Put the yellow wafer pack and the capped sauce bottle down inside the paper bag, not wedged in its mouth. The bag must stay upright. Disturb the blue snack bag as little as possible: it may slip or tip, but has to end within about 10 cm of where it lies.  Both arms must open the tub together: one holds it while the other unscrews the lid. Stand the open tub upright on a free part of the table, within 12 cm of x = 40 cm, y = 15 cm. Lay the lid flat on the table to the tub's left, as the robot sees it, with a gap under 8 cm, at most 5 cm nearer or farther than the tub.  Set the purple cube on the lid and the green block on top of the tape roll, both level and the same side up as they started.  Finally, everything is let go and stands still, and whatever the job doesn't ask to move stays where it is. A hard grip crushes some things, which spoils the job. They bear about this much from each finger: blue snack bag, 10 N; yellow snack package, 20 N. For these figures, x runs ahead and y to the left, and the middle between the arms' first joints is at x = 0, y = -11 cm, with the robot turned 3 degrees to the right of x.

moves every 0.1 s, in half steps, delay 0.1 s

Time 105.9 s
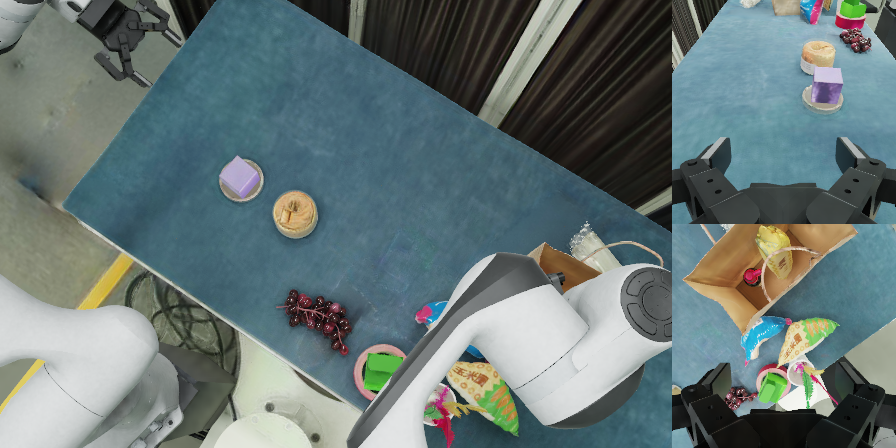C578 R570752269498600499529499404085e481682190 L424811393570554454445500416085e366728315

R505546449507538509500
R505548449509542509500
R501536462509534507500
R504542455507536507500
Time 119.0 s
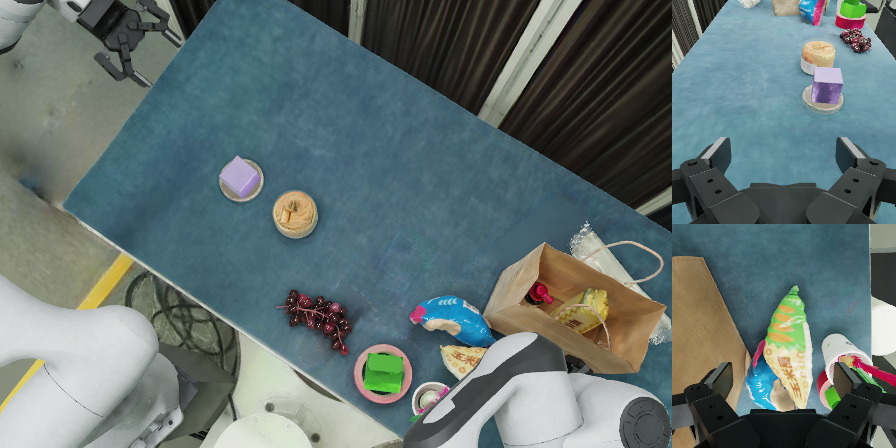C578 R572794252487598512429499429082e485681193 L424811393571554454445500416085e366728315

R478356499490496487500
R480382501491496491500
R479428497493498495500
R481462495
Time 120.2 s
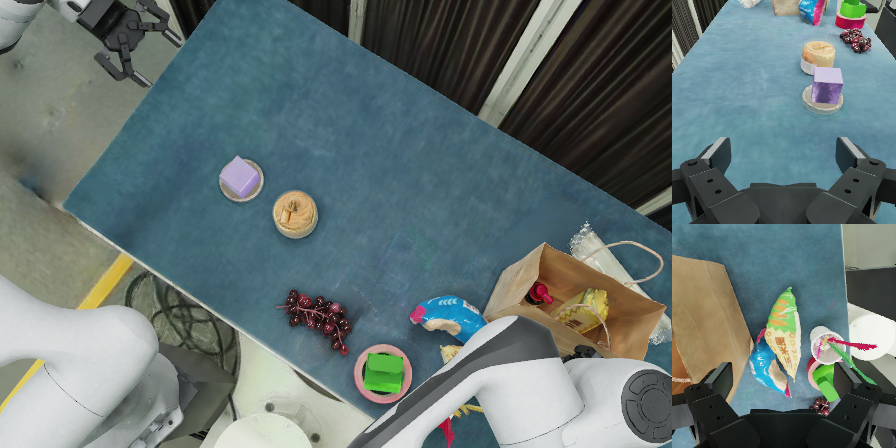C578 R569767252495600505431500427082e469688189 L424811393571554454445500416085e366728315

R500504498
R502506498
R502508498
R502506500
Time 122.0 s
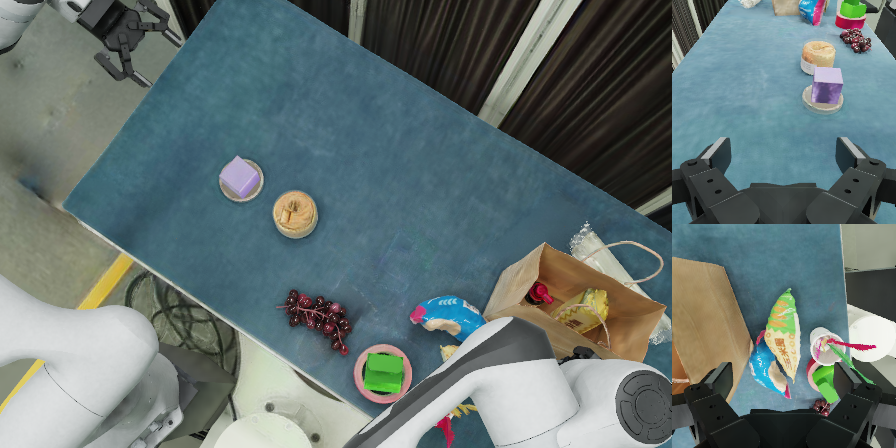C578 R568767252495600505431500428082e468688189 L424811393571554454445500416085e366728315

done
